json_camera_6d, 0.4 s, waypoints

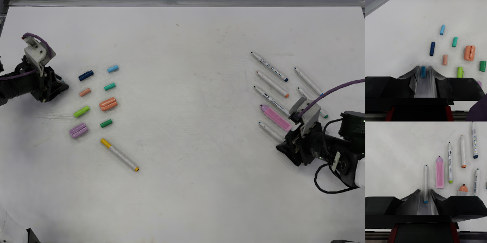R 257 50 832, -59 -27 76, 69 -65 31, 25. L -332 -110 904, 61 -35 71, 71 63 -30, 32. Camera 802, -1 -41 -91
{"right": {"position": [0.257, 0.050, 0.832], "rotation": [-0.415, -0.710, -0.569, 0.693, -0.651, 0.308], "gripper": 0.025}, "left": {"position": [-0.332, -0.110, 0.904], "rotation": [0.347, -0.691, -0.635, 0.715, 0.633, -0.298], "gripper": 0.032}}

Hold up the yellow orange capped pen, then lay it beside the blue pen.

{"right": {"position": [0.256, 0.040, 0.809], "rotation": [-0.422, -0.712, -0.561, 0.699, -0.650, 0.298], "gripper": 0.026}, "left": {"position": [-0.332, -0.112, 0.898], "rotation": [0.349, -0.694, -0.630, 0.716, 0.631, -0.299], "gripper": 0.033}}
